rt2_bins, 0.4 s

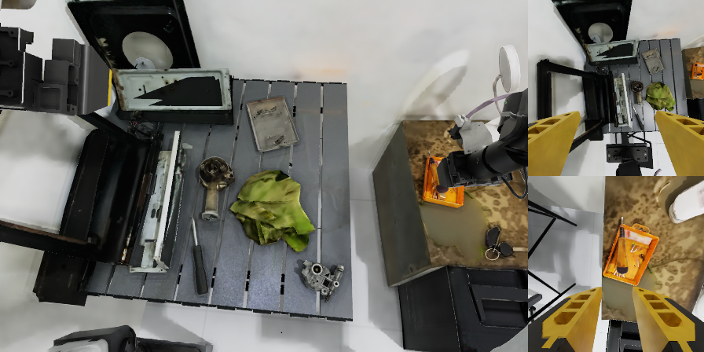R 405 -337 -62, 23 4 -97, 16 -99 0, 39. L 275 267 318, 50 -2 -87, -3 -100 0, 94. Camera 67 9 560, 44 9 -89, 10 -99 -5

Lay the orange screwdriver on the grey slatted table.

0 131 127 111 129 128 129 151 128 128 128 128 128 128 0
